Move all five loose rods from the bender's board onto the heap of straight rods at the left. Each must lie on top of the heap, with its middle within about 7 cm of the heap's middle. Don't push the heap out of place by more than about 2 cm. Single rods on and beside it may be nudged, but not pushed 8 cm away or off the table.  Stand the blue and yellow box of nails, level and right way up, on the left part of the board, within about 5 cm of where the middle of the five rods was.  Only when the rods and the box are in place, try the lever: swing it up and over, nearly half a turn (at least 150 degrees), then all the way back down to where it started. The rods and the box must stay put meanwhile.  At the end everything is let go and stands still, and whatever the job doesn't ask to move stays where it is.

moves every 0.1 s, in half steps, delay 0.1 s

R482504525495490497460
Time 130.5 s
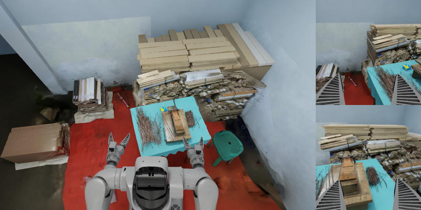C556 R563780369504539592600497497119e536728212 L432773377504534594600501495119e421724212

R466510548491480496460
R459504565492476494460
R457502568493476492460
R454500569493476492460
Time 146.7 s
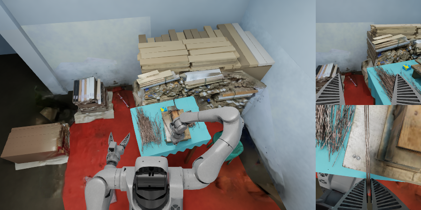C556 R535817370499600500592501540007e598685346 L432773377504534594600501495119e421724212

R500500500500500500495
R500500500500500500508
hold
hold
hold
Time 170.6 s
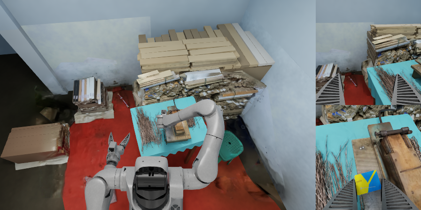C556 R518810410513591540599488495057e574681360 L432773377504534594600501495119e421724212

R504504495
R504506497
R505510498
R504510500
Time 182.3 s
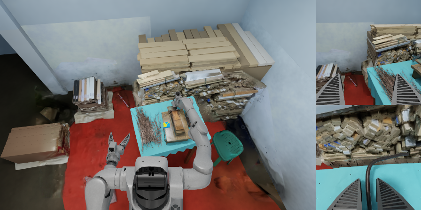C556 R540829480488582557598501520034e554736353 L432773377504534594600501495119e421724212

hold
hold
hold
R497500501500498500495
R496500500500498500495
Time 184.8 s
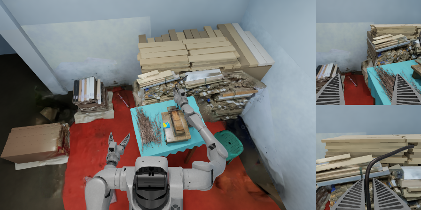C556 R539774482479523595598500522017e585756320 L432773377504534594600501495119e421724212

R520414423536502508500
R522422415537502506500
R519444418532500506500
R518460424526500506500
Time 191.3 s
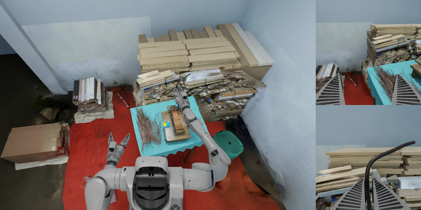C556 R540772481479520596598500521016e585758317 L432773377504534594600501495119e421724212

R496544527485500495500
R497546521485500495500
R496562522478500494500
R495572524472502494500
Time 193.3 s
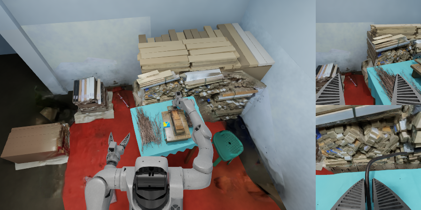C556 R540826481486578561598501520016e559740350 L432773377504534594600501495119e421724212

R502508496
R500504500496500498500
R501504498
R501504498497500496500
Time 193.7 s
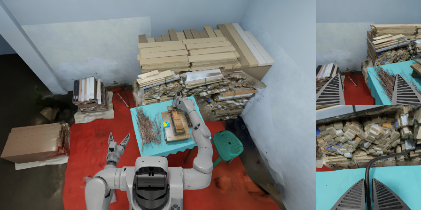C556 R540828480486580559598502520016e557739351 L432773377504534594600501495119e421724212

R501506498
hold
hold
hold
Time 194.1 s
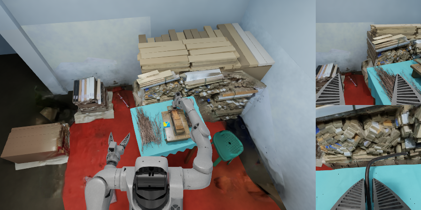C556 R540828479487580558598501520016e556739351 L432773377504534594600501495119e421724212

hold
R502500501499498497529
R502500501499498497529
R503496504501500498518
hold
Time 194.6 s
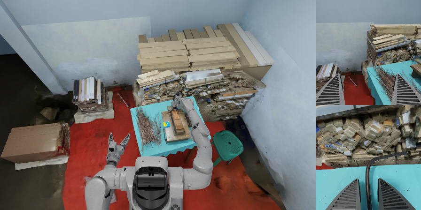C556 R540828479487581558598501521043e556738352 L432773377504534594600501495119e421724212

hold
hold
hold
R503492499
R503480499
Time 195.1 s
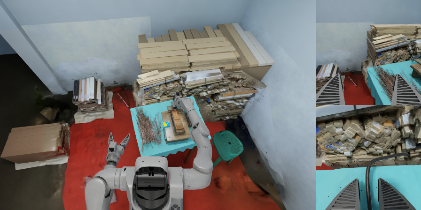C556 R540828479488581558598500521043e557738352 L432773377504534594600501495119e421724212

R499442502
R498410504
R498392508
R498388510
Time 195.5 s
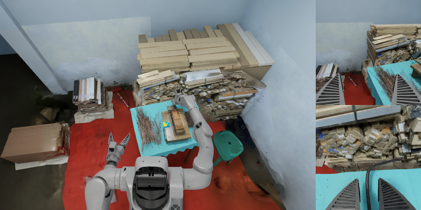C556 R540814479488581557598501520043e560736353 L432773377504534594600501495119e421724212

R498430508
R499472506
R499494502
R497496501
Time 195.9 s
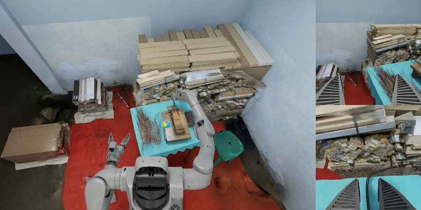C556 R540805481488581558598500521043e562733354 L432773377504534594600501495119e421724212

R498496499
R498496499
hold
hold
hold
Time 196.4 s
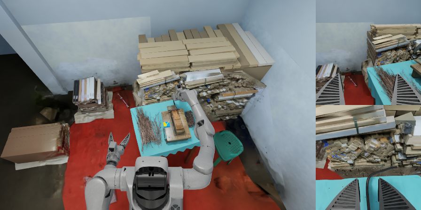C556 R540805480487581558598500521043e562733354 L432773377504534594600501495119e421724212

hold
hold
hold
hold
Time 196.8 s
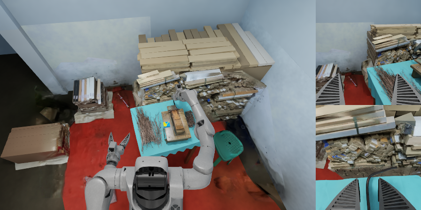C556 R540805480487581558598500521043e562733354 L432773377504534594600501495119e421724212

hold
hold
hold
hold
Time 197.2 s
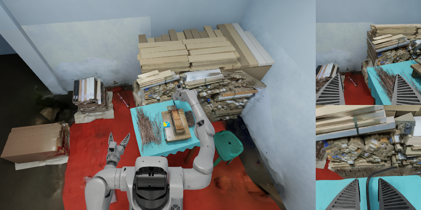C556 R540805480487581558598500521043e562733354 L432773377504534594600501495119e421724212

hold
hold
hold
hold
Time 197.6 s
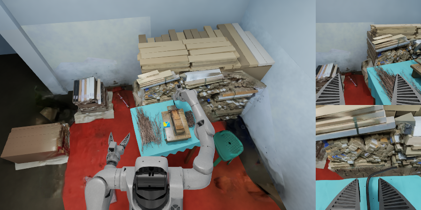C556 R540805480487581558598500521043e562733354 L432773377504534594600501495119e421724212

done
